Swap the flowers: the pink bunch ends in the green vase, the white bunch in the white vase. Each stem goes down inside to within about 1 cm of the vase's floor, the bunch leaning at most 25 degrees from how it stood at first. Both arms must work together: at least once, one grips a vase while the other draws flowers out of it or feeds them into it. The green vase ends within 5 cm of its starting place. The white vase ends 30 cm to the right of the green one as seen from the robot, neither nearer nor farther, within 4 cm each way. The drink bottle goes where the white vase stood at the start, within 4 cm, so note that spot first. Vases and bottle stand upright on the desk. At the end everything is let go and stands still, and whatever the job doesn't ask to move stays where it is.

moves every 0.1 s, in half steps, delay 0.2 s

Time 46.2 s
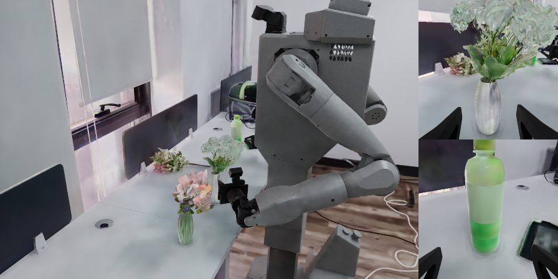C520 R557667713435513575576500565089e691618658 L517655562472491596596500528053e635630519

R483502518
R466504538
R453502549e463546500
R452498552e459550495
R458500551
R460504546
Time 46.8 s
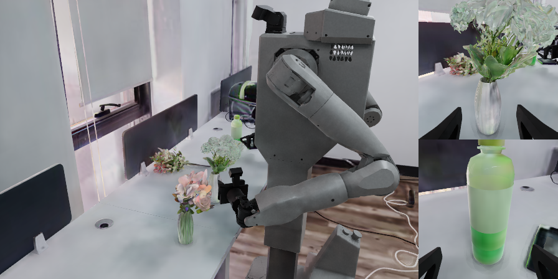C520 R551667720434513574575499567089e687623661 L517655562472491596596500528053e635630519

R473500530
R476496527e479522502
R479498528e478520500
R481502527
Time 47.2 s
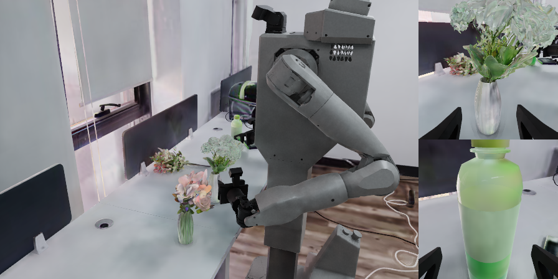C520 R544668727435513575575499566089e680629663 L517655562472491596596500528053e635630519

R485498517
R488498513
R491500515
R492500516
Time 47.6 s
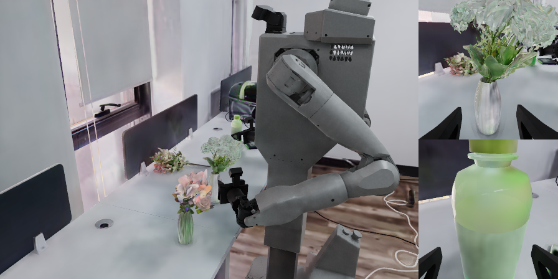C520 R540668731435513575575499566089e677632664 L517655562472491596596500528053e635630519

R490496517
R489496515
R489498515e488512496
R492500512e489510494
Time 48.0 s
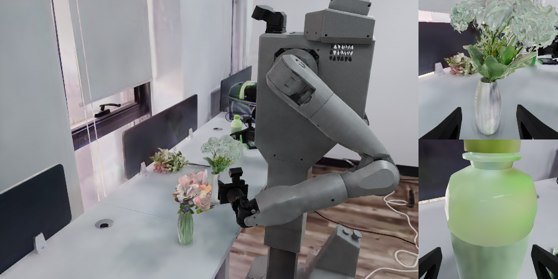C520 R539668733435513575575499566089e676634665 L517655562472491596596500528053e635630519

R497498508498502501460
R501500502498502501460
R502500499498500501460
R502500499498500501460
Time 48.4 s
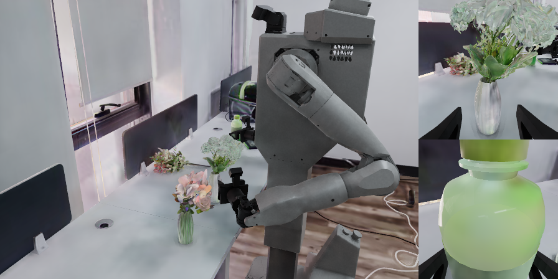C520 R537668735435514575575499566067e674635665 L517655562472491596596500528053e635630519

R502500499498500501460
R500500500500500500460
hold
hold
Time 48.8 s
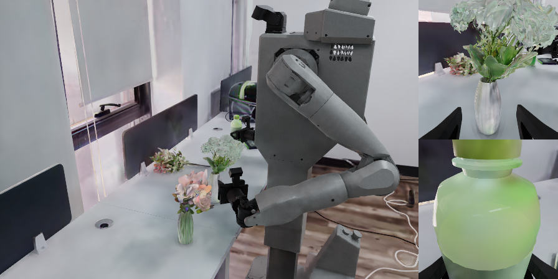C520 R537668735435514575575499566060e674635665 L517655562472491596596500528053e635630519

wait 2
R483466494
R463432489500498500490
R441432481502494504490
R427450480503490507490
R425478481503488503490
R427490480503488501490
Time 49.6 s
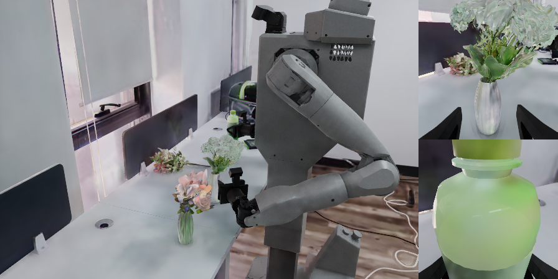C520 R530660733434515573574500567060e671637666 L517655562472491596596500528053e635630519

R426490482503490501490e447532513
R424488483503490503490e444534510
R425486481503490503490
R427490480501490502490
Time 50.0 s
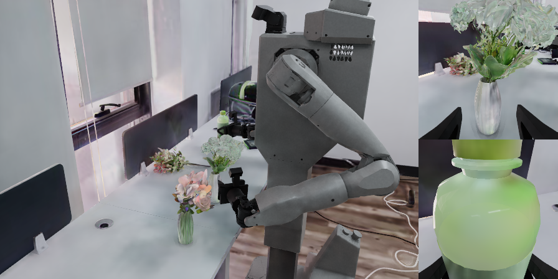C520 R516660728428516568569499573060e662643670 L517655562472491596596500528053e635630519

R427490480501490502490
R426488482503490503490
R425488481503490503490
R426488482503490503490
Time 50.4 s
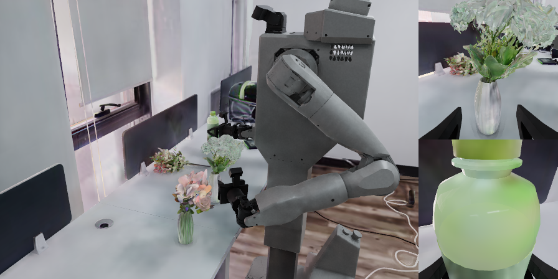C520 R502660724423516562563499578060e651648673 L517655562472491596596500528053e635630519

R426488482501490502490
R428490482501490502490
R453488491502494504490
R465502493502496504490
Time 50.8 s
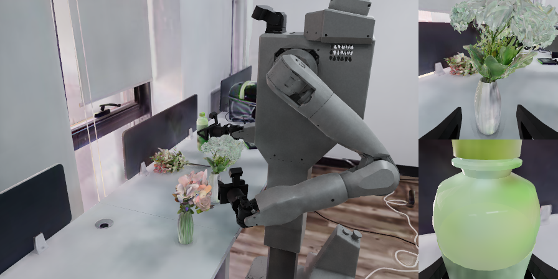C520 R489660719419516556557499582060e641652675 L517655562472491596596500528053e635630519

R468516491e472512490
R469522493502498499490e471512488
R474510489
R483504494
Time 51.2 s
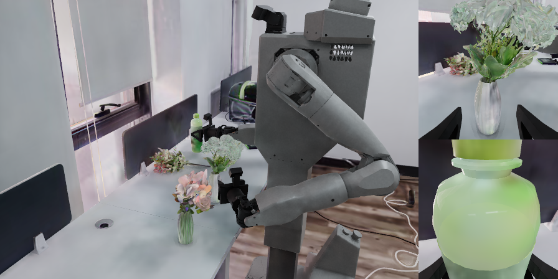C520 R482662718417515554555499584060e635654675 L517655562472491596596500528053e635630519

R489508500
R492510501
R492508501
R491504499
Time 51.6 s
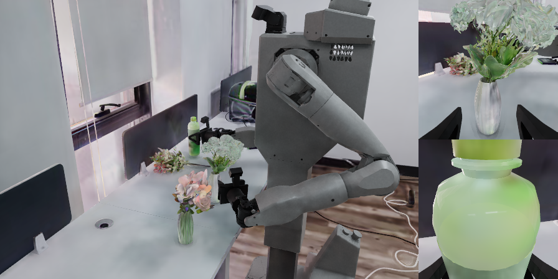C520 R479666716417516553554499584060e632655674 L517655562472491596596500528053e635630519

R490504497
R490506496
R493502499
R495498498
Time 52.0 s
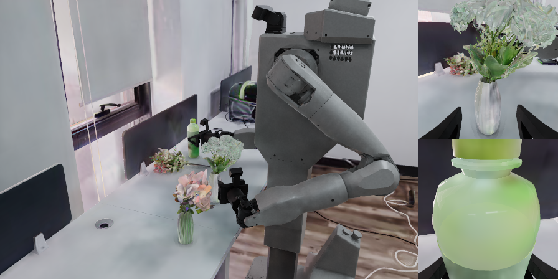C520 R478668716417515554554499584060e631655673 L517655562472491596596500528053e635630519

hold
hold
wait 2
R500498500501498502531
R500498500501498502531
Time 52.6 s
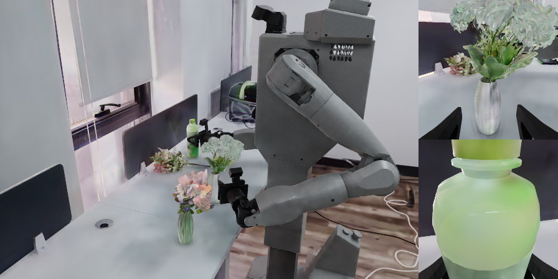C520 R477668716417514554554499584060e630655673 L517655562472491596596500528053e635630519

R501500502500500500527
R503502501499500498507
hold
hold
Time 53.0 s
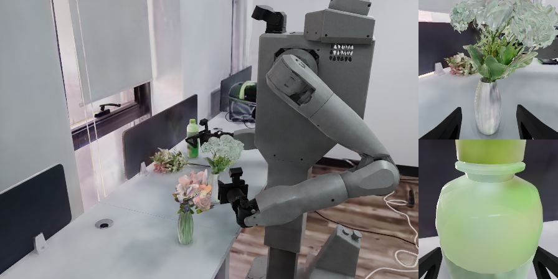C520 R477668716416513553554500584089e630655673 L517655562472491596596500528053e635630519

hold
R521498487
R543498474
R557500466
R561506464
R557496466
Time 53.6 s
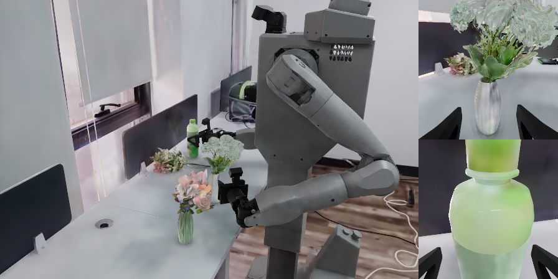C520 R481666712416513553553500585089e634654672 L517655562472491596596500528053e635630519

R554486467
R549482472
R541484475
R533486480
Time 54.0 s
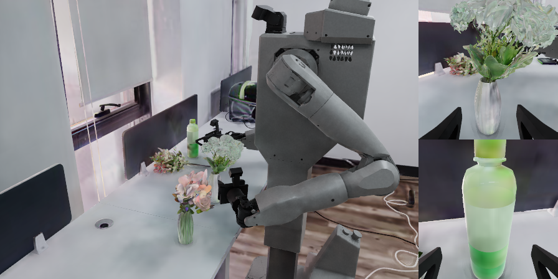C520 R491666706416514553553500585089e645651669 L517655562472491596596500528053e635630519

R520492490e520494485
R516494491e516496485
R517492493
R517492489
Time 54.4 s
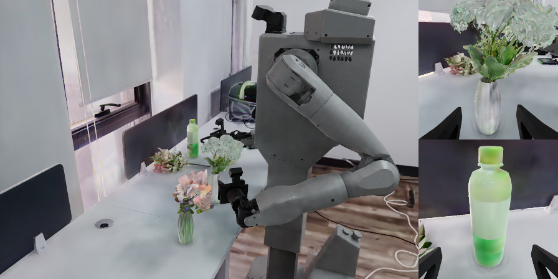C520 R497663702416514552553500585089e651649667 L517655562472491596596500528053e635630519

R515494490
R514494492
R512494493
R512496493
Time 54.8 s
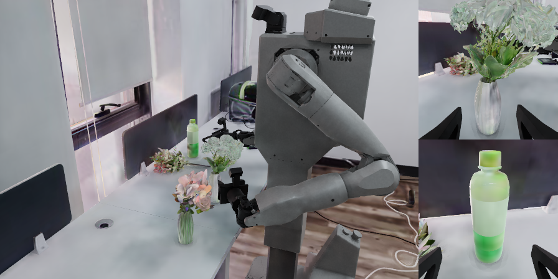C520 R500662700416514552553500585089e654648666 L517655562472491596596500528053e635630519

R511498495
R506498498
R503500501
hold
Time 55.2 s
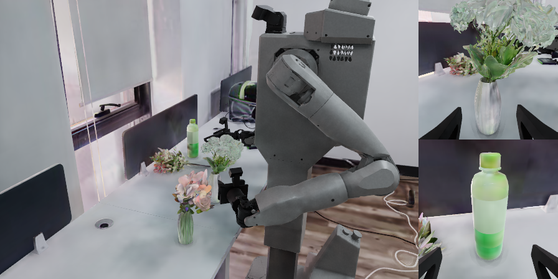C520 R501661699416514552553500585089e656647665 L517655562472491596596500528053e635630519

hold
hold
hold
hold
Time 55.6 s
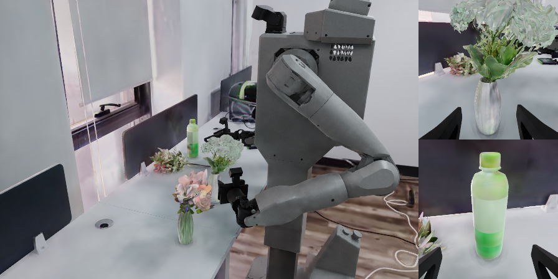C520 R502661699416514552553500585089e656647665 L517655562472491596596500528053e635630519

hold
hold
hold
hold
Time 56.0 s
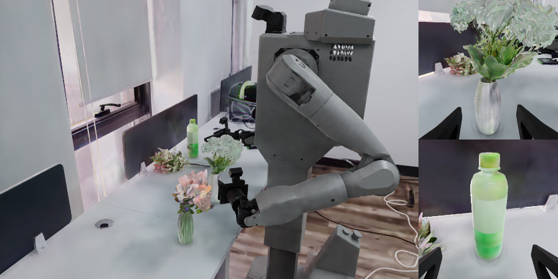C520 R502661699416514552553500585089e656647665 L517655562472491596596500528053e635630519

hold
hold
hold
hold
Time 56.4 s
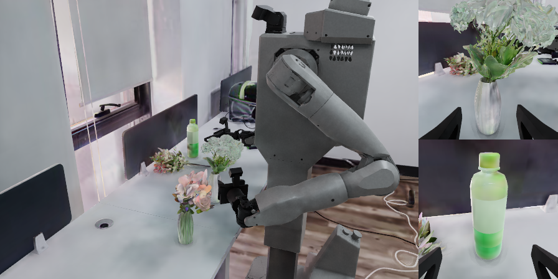C520 R502661699416514552553500585089e656647665 L517655562472491596596500528053e635630519

done
